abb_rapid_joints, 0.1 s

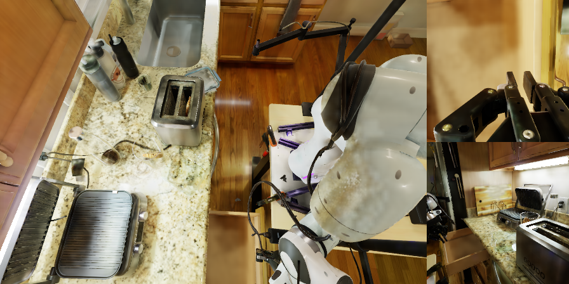R joints 35 18 30 -146 -66 146 37, 197 365 -1, 34 -13 -93, -94 2 -35, 16. Camera 380 305 859, 3 -40 -91, -100 -8 0
MoveAbsJ [34.7,17.9,30.4,-146.2,-66.4,146.1,37.5], vmax, fine, tool0;
g_MoveTo 15.6;

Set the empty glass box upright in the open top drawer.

MoveAbsJ [29.9,12.3,29.3,-150.8,-65.0,152.3,34.2], vmax, fine, tool0;
g_MoveTo 16.2;
